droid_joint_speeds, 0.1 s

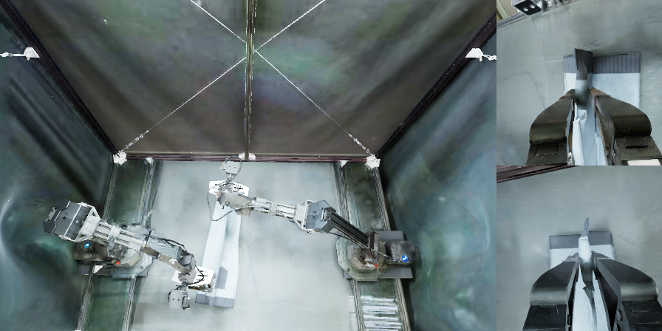R joints -15 46 -43 -34 82 90, 251 66 105, 56 -5 -82, -15 -99 -4, 10. L joints -14 -12 39 -29 37 105, -147 132 125, -40 -37 -84, 10 89 -44, 12. Camera -225 13 1247, 45 -1 -89, 1 -100 2

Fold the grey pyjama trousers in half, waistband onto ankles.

[0.00, 0.03, 0.02, -0.02, -0.08, 0.07, 1.00, -0.04, -0.14, 0.31, -0.19, -0.27, 0.22, 1.00]
